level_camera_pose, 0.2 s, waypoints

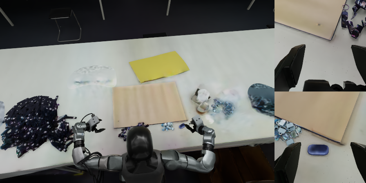R 363 988 368, -39 65 65, 86 2 50, 67. L -245 981 348, 69 64 34, 45 0 -89, 65. Camera 1099, 0 84 53, 100 0 0
R591747342461565565586502550067 L439745337569564534545500411065

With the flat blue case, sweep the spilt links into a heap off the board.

R591746342461564566587501550068 L439745337569564534545500411066
